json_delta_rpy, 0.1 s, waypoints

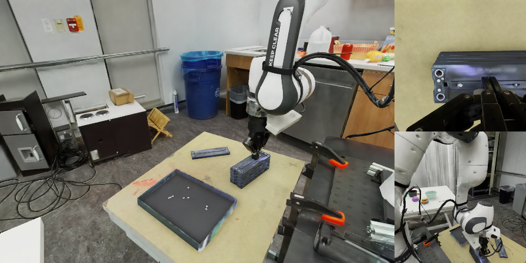R 385 -117 -34, 0 0 -100, 24 97 0, 5. Camera 180 489 398, 54 -70 -47, -81 -59 -4

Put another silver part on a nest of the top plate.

{"arm": {"position": {"x": 0.0, "y": 0.0, "z": 2.0}, "rotation": {"roll": 0.2, "pitch": 0.1, "yaw": -0.5}, "grip": 0.21}}
